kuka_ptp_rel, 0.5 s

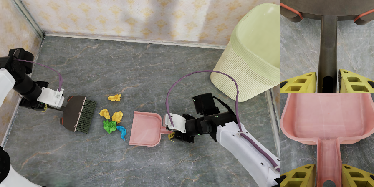R joints 18 101 60 -37 -35 -65, 290 -108 44, -2 59 -81, 100 -5 -7, 25. L joints 17 110 93 -75 -1 108, 340 389 96, -6 1 -100, -100 4 6, 23. Camera 142 -1 757, 39 4 -92, 9 -100 0

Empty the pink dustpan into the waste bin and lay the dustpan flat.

R: PTP_REL {A1 -0.19, A2 -0.12, A3 -0.37, A4 0.61, A5 -0.37, A6 -0.21}
R: GRIP(0.0)
L: PTP_REL {A1 -0.02, A2 -0.14, A3 -0.18, A4 0.14, A5 -0.18, A6 0.10}
L: GRIP(0.0)
